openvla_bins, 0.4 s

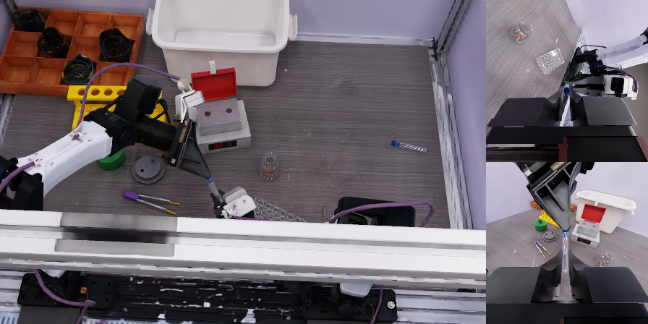R -53 71 1254, -50 -78 38, 87 -47 17, 11. L -79 14 1243, 90 31 32, 30 10 -95, 11. Camera 1284, 0 -50 -87

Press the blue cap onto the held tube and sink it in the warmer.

128 129 123 129 123 128 88 127 127 127 127 128 130 0
